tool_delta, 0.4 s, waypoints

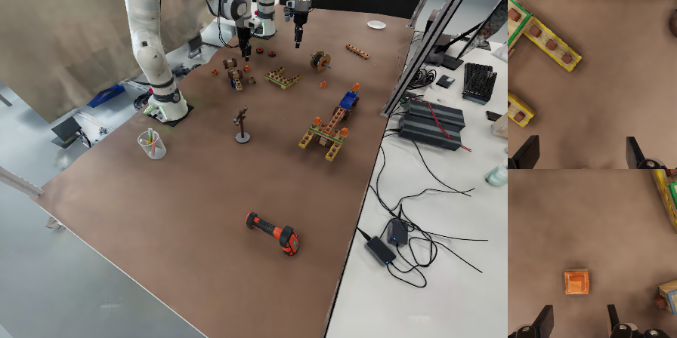R -63 672 1282, 1 100 -2, 40 -2 -91, 54. L 245 616 1320, 0 100 0, 3 0 100, 80. Camera 765, -1 83 56, 100 2 0

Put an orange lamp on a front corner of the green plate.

R511492518502501501500 L501497498500500500499
